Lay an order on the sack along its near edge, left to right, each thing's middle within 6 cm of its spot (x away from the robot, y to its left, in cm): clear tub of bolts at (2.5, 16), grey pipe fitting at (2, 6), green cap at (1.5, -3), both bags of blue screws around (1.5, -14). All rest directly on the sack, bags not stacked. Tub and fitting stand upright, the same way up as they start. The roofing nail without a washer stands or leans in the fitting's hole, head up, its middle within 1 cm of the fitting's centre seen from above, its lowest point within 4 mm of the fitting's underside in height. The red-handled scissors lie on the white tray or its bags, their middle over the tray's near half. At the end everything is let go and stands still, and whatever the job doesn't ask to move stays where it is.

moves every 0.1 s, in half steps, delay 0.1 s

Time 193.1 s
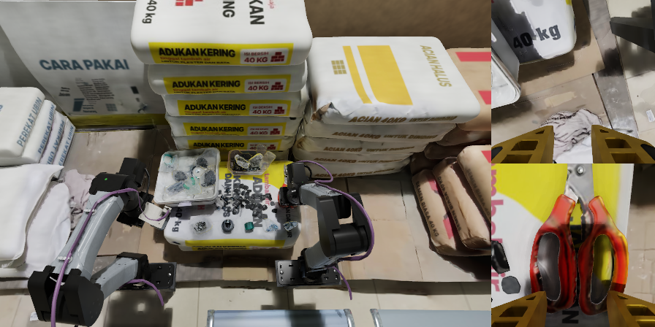C561 R554746351498595532600502500038 L430710318501600501459501409022

R503532526506500502500
R503524520
R503520514
R503516512502500502500
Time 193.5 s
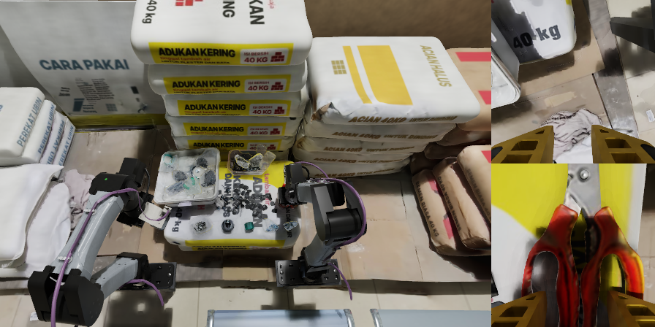C561 R554752353498594533600502500038 L430710318501600501459501409022

R505514510
R506508506
R506504502498500500500
R504502500
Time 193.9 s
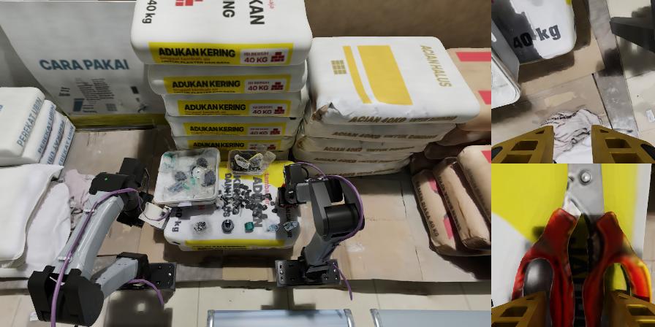C561 R554754354497594534600503500038 L430710318501600501459501409022

R502502500
R502502502498500500492
R502502502498500500492
R504502502498500502484
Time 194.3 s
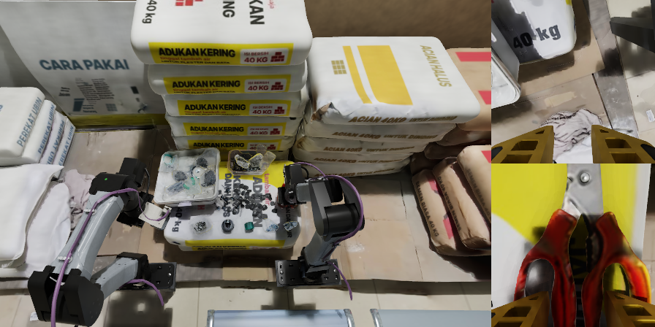C561 R554754354498594534600502500033 L430710318501600501459501409022

R504502502498500502484
R502502502498500502484
R502502500498500502492
R502502500498500502492
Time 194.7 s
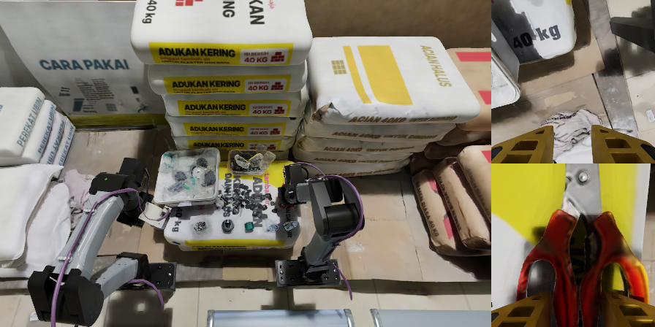C561 R554754354498594534600502500031 L430710318501600501459501409022

R502502500498500502492
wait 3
R504466494
R509432488500498502490
R503388470502496502490
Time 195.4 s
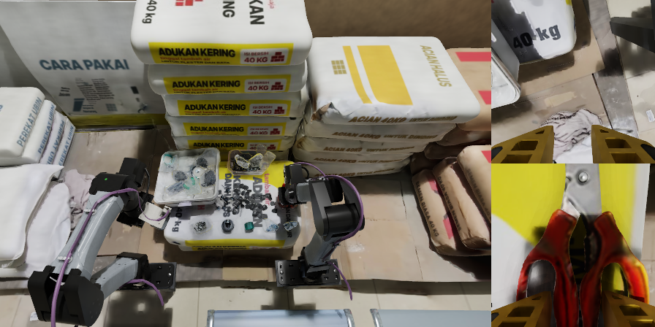C561 R555753353498594533600502500031 L430710318501600501459501409022

R496354460506490502490
R481342435506482502490
R473350407498476504490
R431378404488452501490
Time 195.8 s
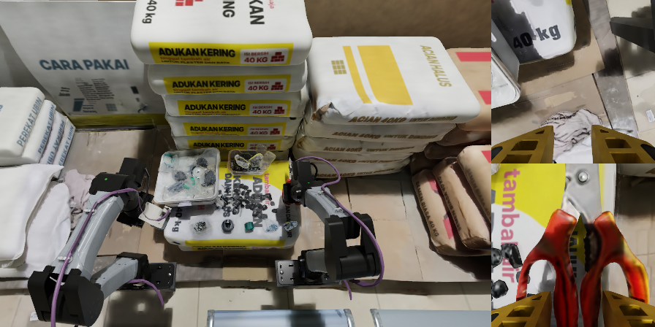C561 R555732349497592540600504501031 L430710318501600501459501409022

R392400417484430499490
R350442455482410495490
R335470484486402495490
R330488502488400495490
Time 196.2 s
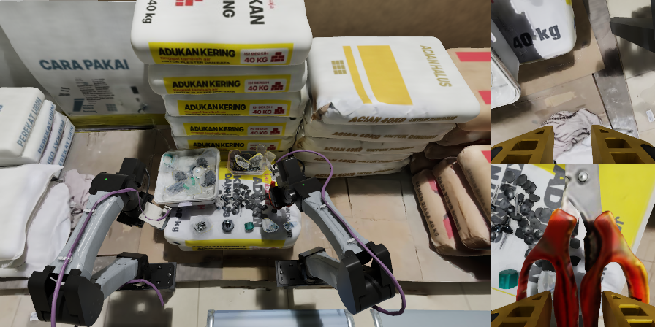C561 R537718343485593533594503534031 L430710318501600501459501409022

R329486510492400496490
R333480512494400498490
R337480508492400498490
R349492511486414493490
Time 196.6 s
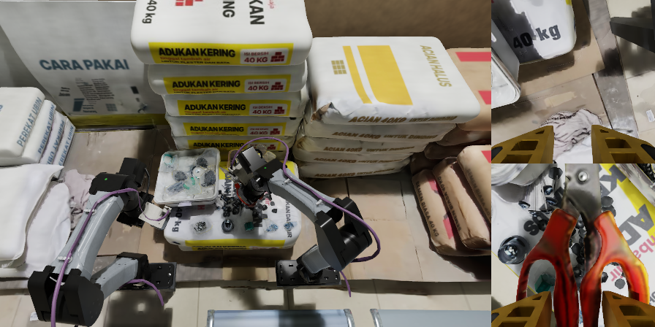C561 R512719348477596518571504570031 L430710318501600501459501409022

R359502511485428489490
R371508514481442485490
R379510510479450483490
R389518509481456483490
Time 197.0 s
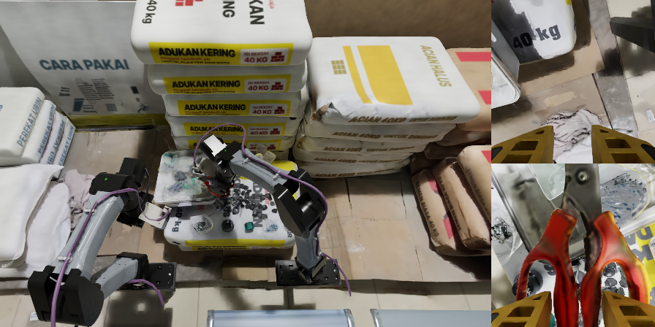C561 R484722357477597505542505591031 L430710318501600501459501409022

R400528503481458483490
R422542500490470494490
R440552503498482504490
R472544491498490504490
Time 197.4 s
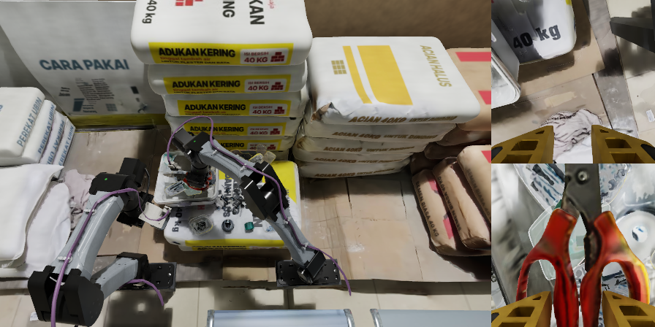C561 R462730365482598498525506597031 L430710318501600501459501409022

R478532491500492506490
R485528487498492506490
R489528481496492502490
R489522481496492502490
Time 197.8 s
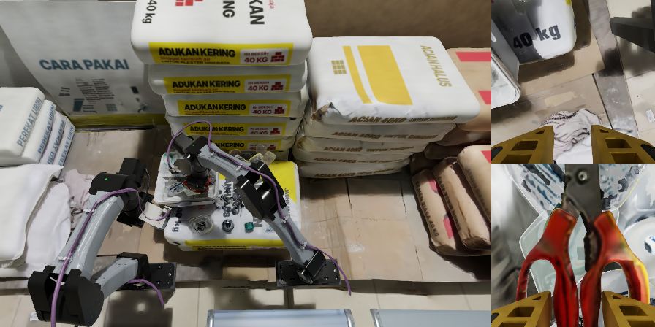C561 R462735365482598498525506597031 L430710318501600501459501409022

R489518483496492502490
R489514481496492502490
R491512482496492502490
R491510482496492502490
